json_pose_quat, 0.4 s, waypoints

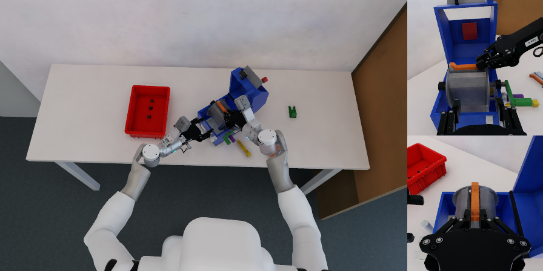R 614 -36 170, 69 52 -50, 60 -80 1, 12. L 560 46 154, 62 -76 -21, -78 -63 0, 55. Camera 30 42 1267, 40 1 -92, 5 -100 1
{"right": {"position": [0.614, -0.036, 0.170], "rotation": [0.155, -0.821, -0.276, -0.475], "gripper": 0.012}, "left": {"position": [0.560, 0.046, 0.154], "rotation": [0.268, 0.703, -0.335, 0.567], "gripper": 0.055}}

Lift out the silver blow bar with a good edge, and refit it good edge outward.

{"right": {"position": [0.611, -0.033, 0.190], "rotation": [0.158, -0.822, -0.273, -0.475], "gripper": 0.000}, "left": {"position": [0.564, 0.044, 0.161], "rotation": [0.322, 0.719, -0.282, 0.548], "gripper": 0.056}}
